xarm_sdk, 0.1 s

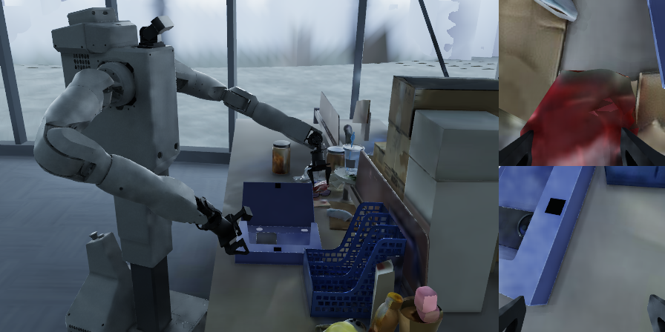R 532 -207 145, 42 56 -72, 58 -77 -26, 89. L 635 496 101, 25 -35 -90, -92 -38 -10, 62. Base. Head 19 55. Camera 1028 -1392 884, -35 87 -34, 93 37 0
right.set_servo_cartesian([531.7, -207.4, 144.5, -160.4, -40.5, 24.0])
right.set_gripper_position(845)
left.set_servo_cartesian([635.3, 496.5, 100.6, -173.5, -24.7, -70.5])
left.set_gripper_position(584)
base.move(0.0, 0.0, 0.0)
head.move(18.7, 54.8)

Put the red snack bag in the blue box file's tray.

right.set_servo_cartesian([531.6, -207.4, 144.6, -160.3, -40.5, 24.0])
left.set_servo_cartesian([627.3, 500.1, 121.1, -174.0, -23.8, -69.9])
left.set_gripper_position(556)
